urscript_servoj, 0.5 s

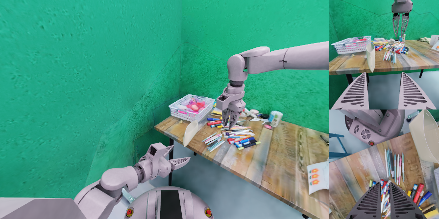R joints 20 -48 -116 -80 4 0 77, 340 -316 154, 7 -12 -99, 87 50 0, 23. L joints 108 20 16 -130 -3 29 -24, 208 -45 85, 66 -67 -34, -71 -70 0, 90. Base. Camera -238 26 589, 87 0 -50, 0 -100 0
servoj([0.3540, -0.8357, -2.0242, -1.3977, 0.0772, -0.0074, 1.3463]) # right
rq_move(206) # right
servoj([1.8875, 0.3494, 0.2708, -2.2640, -0.0594, 0.5022, -0.4102]) # left
rq_move(64) # left
set_base([0.000, 0.000, 0.0000])

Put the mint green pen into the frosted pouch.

rq_move(207) # right
set_base([0.021, -0.011, 0.0384])
